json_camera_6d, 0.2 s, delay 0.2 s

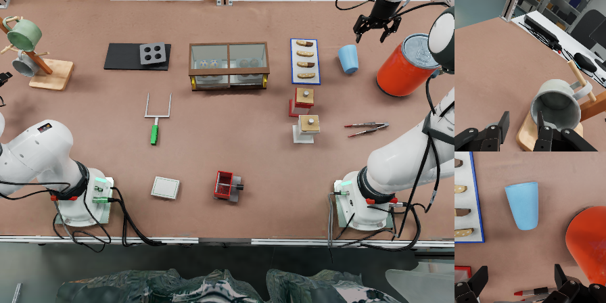R 552 -426 1041, 4 53 84, 100 1 -5, 89. L -930 -310 1124, 5 -65 76, 83 -40 -39, 41. Camera 1034, -1 -36 -93
{"right": {"position": [0.552, -0.426, 1.041], "rotation": [0.031, -0.846, 0.533, 0.999, 0.007, -0.048], "gripper": 0.089}, "left": {"position": [-0.930, -0.310, 1.124], "rotation": [-0.559, -0.650, -0.515, 0.828, -0.399, -0.395], "gripper": 0.041}}

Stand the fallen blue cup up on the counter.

{"right": {"position": [0.554, -0.448, 1.104], "rotation": [-0.043, -0.748, 0.662, 0.998, -0.055, 0.003], "gripper": 0.089}, "left": {"position": [-0.918, -0.304, 1.107], "rotation": [-0.557, -0.652, -0.515, 0.828, -0.387, -0.405], "gripper": 0.040}}
